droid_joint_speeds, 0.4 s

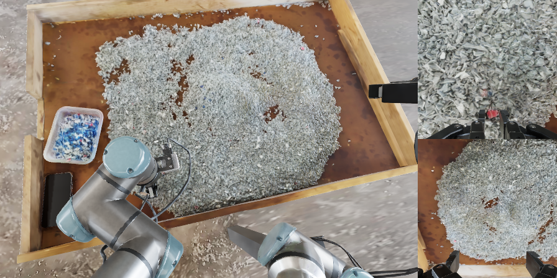R joints 45 -126 110 -96 -69 -41, 382 -367 424, 50 0 -87, 0 100 0, 88. L joints 43 -86 134 -138 -90 -139, 366 112 30, 0 0 -100, -100 -5 0, 22. Camera 252 19 730, 28 -14 -95, -20 -98 9

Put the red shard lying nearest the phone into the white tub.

[0.00, 0.00, 0.00, 0.00, 0.00, 0.00, 0.00, 0.00, 0.00, 0.00, -0.01, 0.00, 0.01, 1.00]
